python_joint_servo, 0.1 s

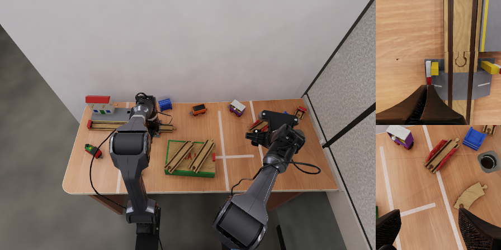R joints -37 64 -53 13 59 -27, 227 -273 199, 44 -11 -89, -23 -97 0, 67. L joints 0 109 -70 0 56 -87, 350 152 39, 0 1 -100, 100 -6 0, 1. Camera -130 13 921, 50 -1 -86, -2 -100 0
right.servo_j([-0.654, 1.112, -0.924, 0.222, 1.034, -0.469])
right.gripper.move(0.067)
left.servo_j([0.001, 1.902, -1.216, -0.005, 0.976, -1.524])
left.gripper.move(0.001)

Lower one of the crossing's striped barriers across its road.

right.gripper.move(0.066)
left.servo_j([-0.005, 1.911, -1.225, -0.010, 0.977, -1.533])
